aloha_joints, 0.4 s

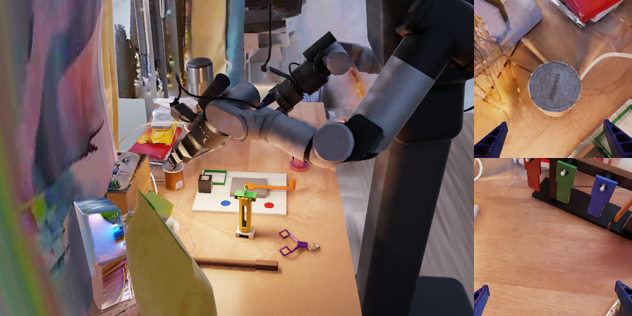R joints 24 -13 7 -134 -12 49 -93, 336 -231 108, 79 10 -61, 14 -99 2, 103. L joints -39 16 -22 -80 31 59 98, 520 14 95, 52 -44 -73, -64 -77 1, 83. Camera 296 1116 759, 7 -86 -51, -100 -7 0
[-0.675, 0.275, -0.391, -1.401, 0.535, 1.029, 1.715, 0.80, 0.423, -0.227, 0.115, -2.338, -0.205, 0.856, -1.621, 1.00]

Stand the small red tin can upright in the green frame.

[-0.713, 0.290, -0.433, -1.352, 0.552, 1.001, 1.690, 0.80, 0.423, -0.227, 0.115, -2.338, -0.205, 0.856, -1.621, 1.00]
